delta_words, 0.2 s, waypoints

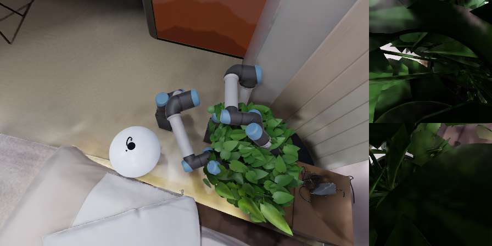R 399 1208 196, 83 55 -3, -55 81 -21, 11. L 546 1033 259, 72 62 -32, -70 67 -27, 12. Camera 1629, 0 91 42, 100 0 0

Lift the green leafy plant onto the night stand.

R up 7 tipaway 0 close 11 L up 10 away 1 tipnear 1 tipright 1 close 12
